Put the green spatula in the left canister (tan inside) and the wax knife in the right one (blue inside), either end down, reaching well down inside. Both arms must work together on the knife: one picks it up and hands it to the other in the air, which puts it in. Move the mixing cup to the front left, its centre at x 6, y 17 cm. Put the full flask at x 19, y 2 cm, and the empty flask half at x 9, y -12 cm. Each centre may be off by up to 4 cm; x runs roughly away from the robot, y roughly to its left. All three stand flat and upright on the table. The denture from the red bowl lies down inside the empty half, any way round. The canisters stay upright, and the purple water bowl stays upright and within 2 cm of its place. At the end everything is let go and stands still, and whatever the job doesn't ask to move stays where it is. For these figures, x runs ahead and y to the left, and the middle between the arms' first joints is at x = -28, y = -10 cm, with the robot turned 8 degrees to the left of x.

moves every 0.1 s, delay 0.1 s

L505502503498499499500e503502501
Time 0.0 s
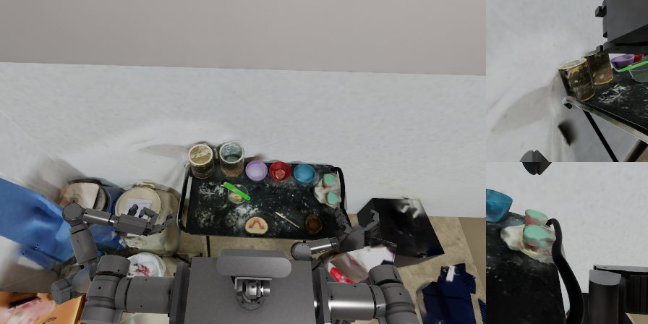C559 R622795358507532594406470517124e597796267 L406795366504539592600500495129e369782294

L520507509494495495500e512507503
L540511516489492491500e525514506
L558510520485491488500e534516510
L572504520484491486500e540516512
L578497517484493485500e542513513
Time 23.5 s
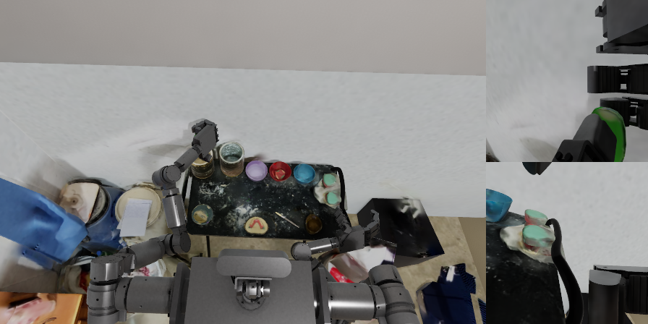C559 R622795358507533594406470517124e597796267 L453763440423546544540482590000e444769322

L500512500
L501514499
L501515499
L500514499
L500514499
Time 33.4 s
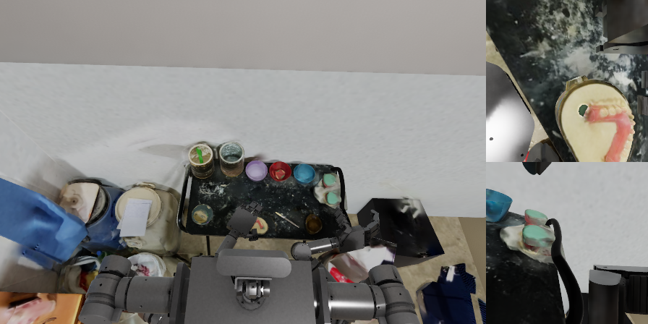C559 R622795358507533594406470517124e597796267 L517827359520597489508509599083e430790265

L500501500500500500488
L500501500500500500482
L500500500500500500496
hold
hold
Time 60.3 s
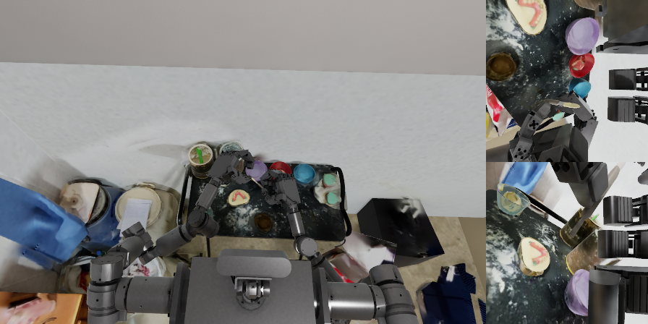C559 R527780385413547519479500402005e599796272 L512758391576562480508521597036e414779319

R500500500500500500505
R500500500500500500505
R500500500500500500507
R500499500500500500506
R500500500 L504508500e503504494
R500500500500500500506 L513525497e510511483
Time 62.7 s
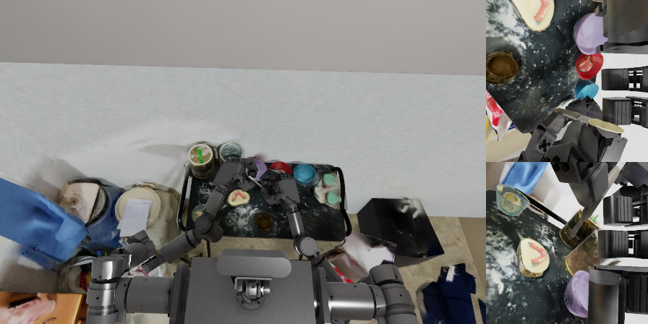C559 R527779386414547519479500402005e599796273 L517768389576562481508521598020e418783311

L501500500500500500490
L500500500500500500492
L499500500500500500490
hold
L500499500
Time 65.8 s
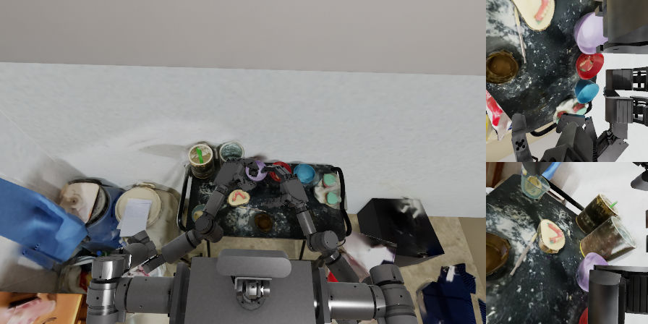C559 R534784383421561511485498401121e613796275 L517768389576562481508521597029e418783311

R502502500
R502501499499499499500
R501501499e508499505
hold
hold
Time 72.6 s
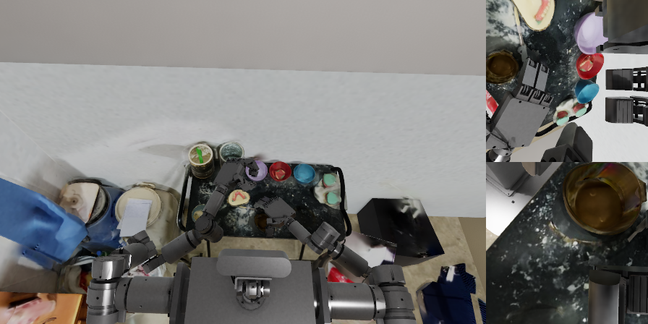C559 R537825362487597478505479402122e629792289 L517768389576562481508521597029e418783311

R512500499
R514500498
R514500498
R513500499
R514501499
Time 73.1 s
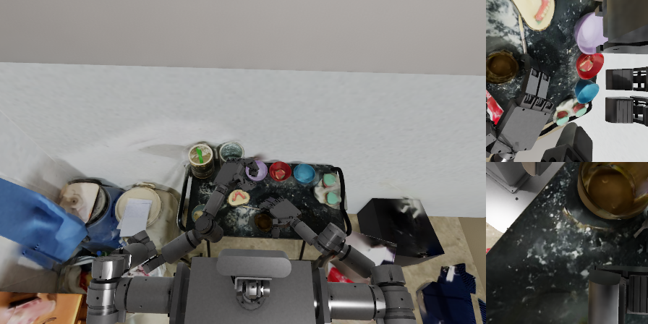C559 R544825361487597478505479402122e635790288 L517768389576562481508521597029e418783311

R514501499
R514500499
R508500499e511493505
R508500499e512493506
R513500499
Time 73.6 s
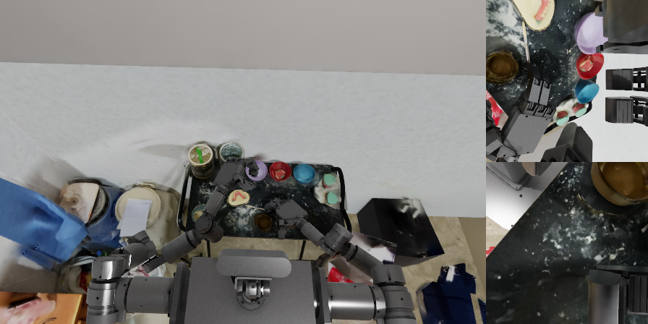C559 R550825360487597478506478403123e642787287 L517768389576562481508521597029e418783311

R514500499
R514501499
R510501499
R510500499e512492504
R513500499e515489504
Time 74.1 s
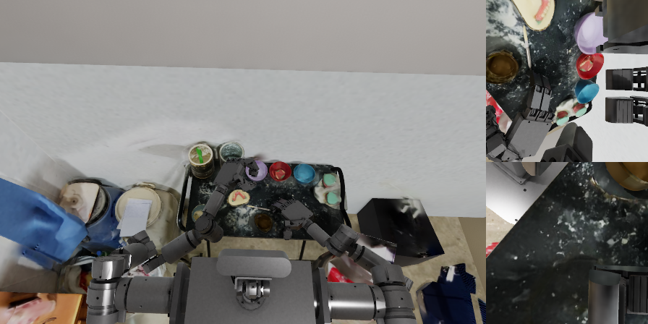C559 R556825359487597478505478403124e648784286 L517768389576562481508521597029e418783311

R515500500
R514500499
R509500499
R510500499
R513500499
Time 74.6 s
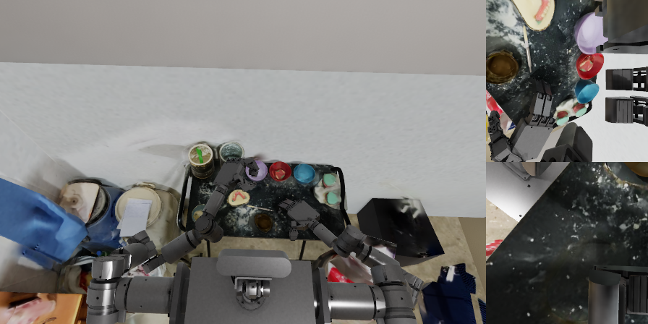C559 R563825358488597478505478402124e655779286 L517768389576562481508521597029e418783311

R514500499e514488502
R514500499e514487503
R508500500
R508501500
R512500500
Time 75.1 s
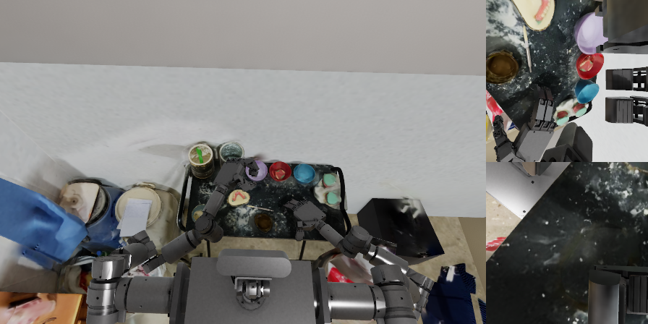C559 R569825358487597478505478403124e661774285 L517768389576562481508521597029e418783311

R512500499
R509500499
R507500499
R504500499
R501499500e503495505
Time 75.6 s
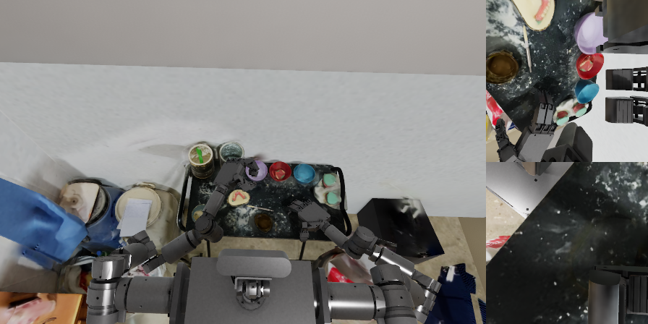C559 R574825357487597478505478403124e664771284 L517768389576562481508521597029e418783311

R500495500500500500496e504493508
R501491500
R500485503500500500478
R499480505500500500476
R496482510500500500478
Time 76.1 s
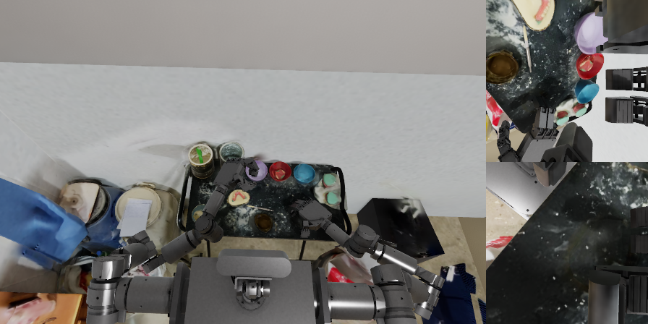C559 R573820358487597478505478403089e666768287 L517768389576562481508521597029e418783311

R493485514500500500473
R495491510500500500482
R497497505500500500475
R498499502500500500510
R498499502e500496507
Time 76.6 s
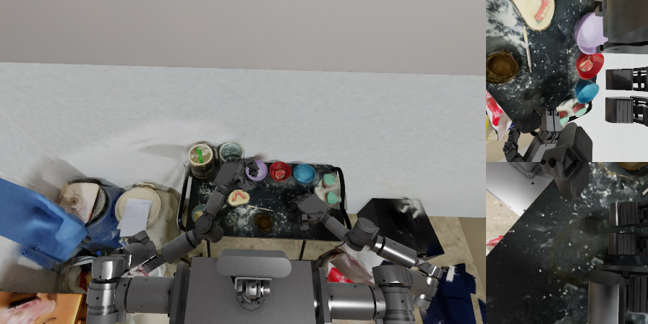C559 R571814362487597478506478403035e666765294 L517768389576562481508521597029e418783311

R499499502e500495507
R500499503
R499500502
R498499501
R498499502
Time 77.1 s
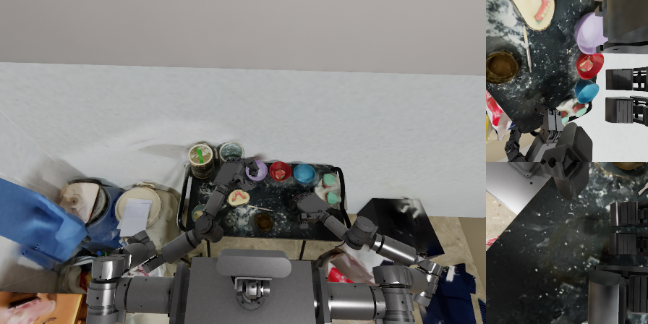C559 R571814363487597478506478403035e666764296 L517768389576562481508521597029e418783311

R499499502
R499499502
R498500502
R498499502
hold
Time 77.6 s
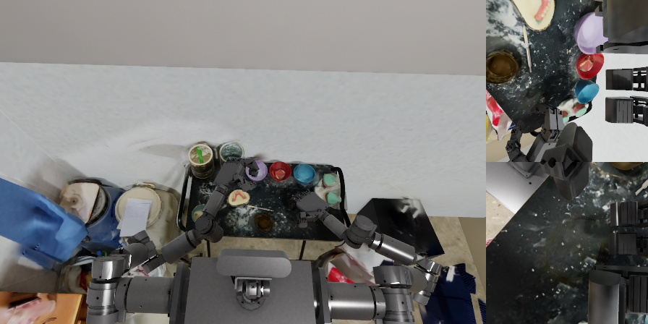C559 R570814364487597478506478403035e665765297 L517768389576562481508521597029e418783311

hold
hold
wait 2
R496499499500504500530
R493499498500507500530
R492499498500507500512
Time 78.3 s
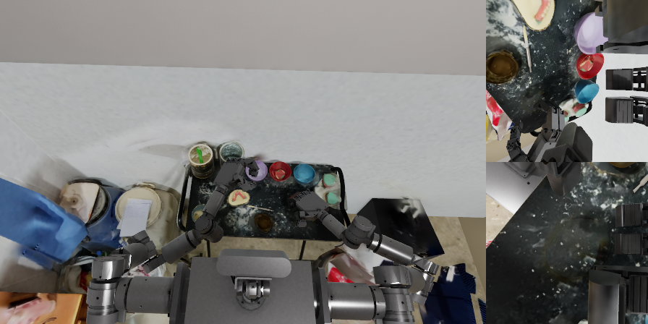C559 R569814365486597479500478402063e662768296 L517768389576562481508521597029e418783311

R493498499500506500500
R493498499499505500530
R494499498500505500530
R495498499500505500512e483520488
R495499499500505500500e483519487
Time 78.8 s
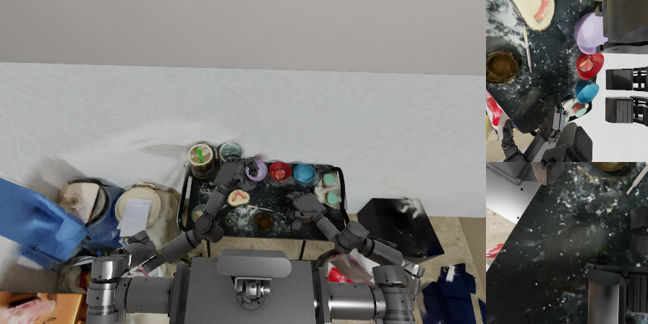C559 R566813364486597480490478403092e654776294 L517768389576562481508521597029e418783311

R494499498499504501500
R496499499500503501500
R497499500500503500500e488512489
R497499499500503500530e486513489
R497499499500502501530
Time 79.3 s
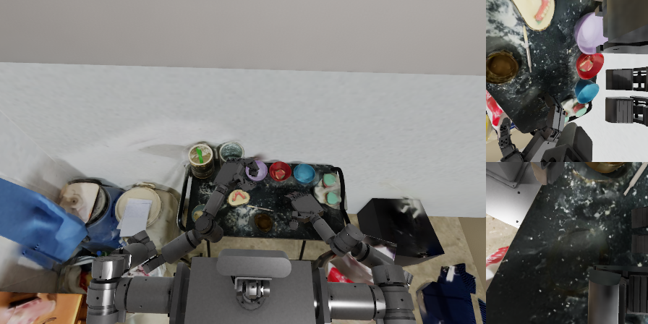C559 R564813363483597481484478404111e647783290 L517768389576562481508521597029e418783311

R497500499500502500512
R497499499500502500500e487510491
R498499500500502500500e487510490
R497500499499503501500
R497499499
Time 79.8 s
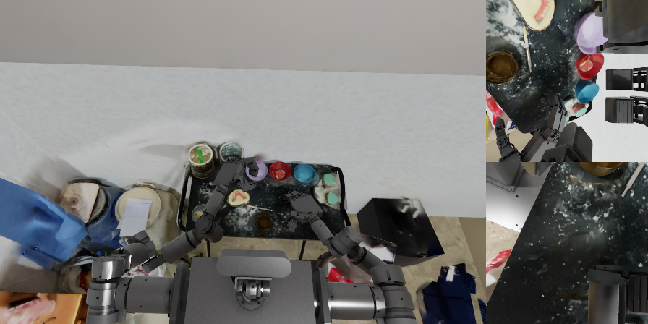C559 R563813363482596481480477405121e641788286 L517768389576562481508521597029e418783311

R498499500500502500500
R498499500e487508491
R498499499500502500500e486508489
R497500499500503500500
R497499500
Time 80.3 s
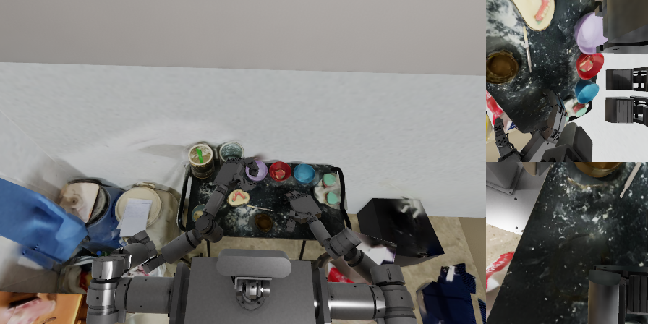C559 R562812363482597482476477405122e636791283 L517768389576562481508521597029e418783311

R498499500500502500500
Re493503495
hold
hold
hold
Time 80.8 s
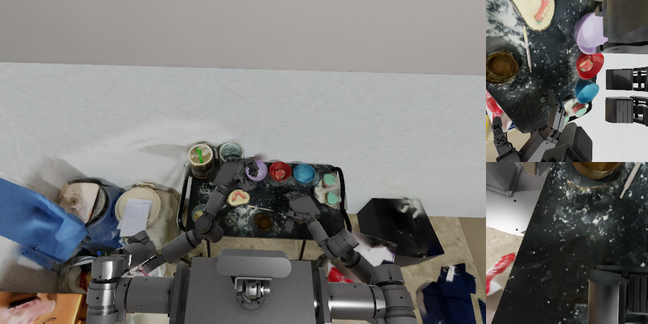C559 R561812363482597482474477406122e629793281 L517768389576562481508521597029e418783311

hold
R500502506502501498500e493502499
R500507519505505492500e473508495
R499509529508508486500e451512492
R497507530508509483500e440510490
R497503525506509484500e443505492
R497499515504506490500e462501495
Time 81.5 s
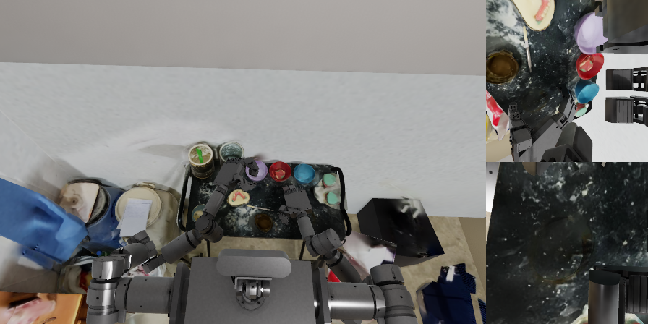C559 R561816376506600493459496409122e613796279 L517768389576562481508521597029e418783311

R498498505502502497500e486500498
hold
hold
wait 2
R480507484497501505500e488501489
R435515450492502517500e462499465
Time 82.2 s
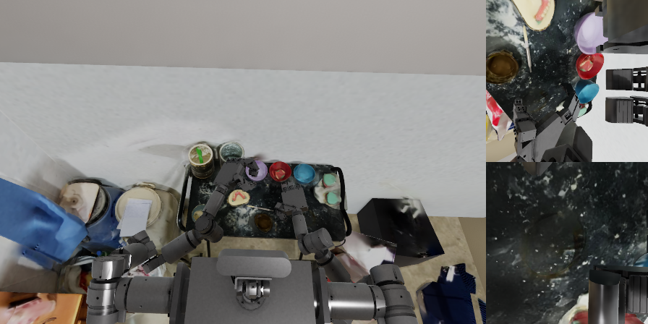C559 R558816375506600493456497410122e601796275 L517768389576562481508521597029e418783311

R408507431490504525500e445493449
R429494447493505520500e455489459
R473493480498503508500e480494483
R496497498
hold
